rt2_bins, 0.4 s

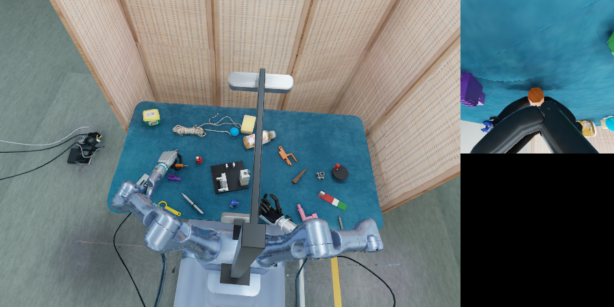R 267 -132 140, 96 -7 26, 25 55 -79, 22, tips -29 100 108, -51 117 133, -52 87 95, -55 85 65, -70 83 53. L 433 326 14, -1 -70 -71, 100 -3 2, 16, tips 19 102 111, 43 111 135, 38 76 82, 48 74 63, 62 70 51. Camera -155 32 1297, 47 2 -88, 8 -100 2

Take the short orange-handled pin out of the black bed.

0 128 128 128 128 128 128 181 128 128 128 128 128 128 128 128 128 128 128 128 128 128 128 128 128 124 128 128 128 255 128 128 128 128 128 128 128 128 128 128 128 128 128 128 128
